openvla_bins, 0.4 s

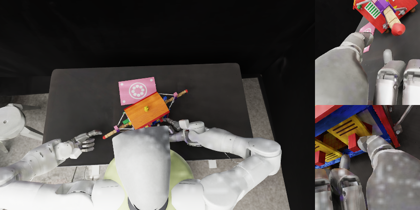R 20 95 1172, -66 -64 40, 70 -71 0, 26, tips -41 -75 199, -37 -107 197, -20 -74 103, 1 -77 96, 20 -84 87. L -305 147 1134, 94 -31 12, -1 33 94, 29, tips -46 74 199, -43 111 199, -20 74 102, 0 76 96, 18 82 86. Camera 1217, 1 -33 -94

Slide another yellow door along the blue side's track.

125 130 128 128 128 128 75 128 128 128 128 128 128 128 128 128 128 128 128 128 128 128 128 128 128 128 128 128 85 128 128 128 128 128 128 128 128 128 128 128 128 128 128 128
